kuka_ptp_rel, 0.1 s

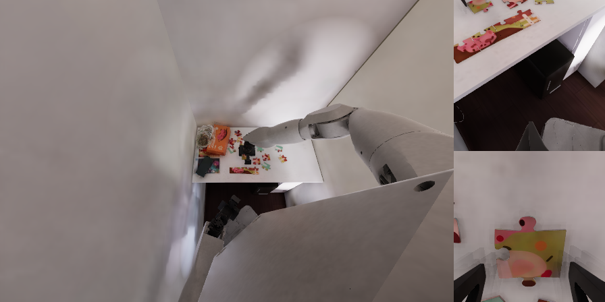R joints -38 -48 91 66 39 14 39, 442 -369 21, -1 -2 -100, 64 77 -2, 65. L joints -12 28 -50 -98 -7 15 23, 238 -92 136, 20 -75 -63, -97 -25 -1, 0. Torso joints -36. Base. Head -38 65. Camera 183 7 983, 35 -27 -90, -62 -79 0

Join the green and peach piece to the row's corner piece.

R: PTP_REL {A1 0.17, A2 0.29, A3 0.08, A4 -0.45, A5 0.07, A6 0.06, A7 -0.28}
R: GRIP(65.6)
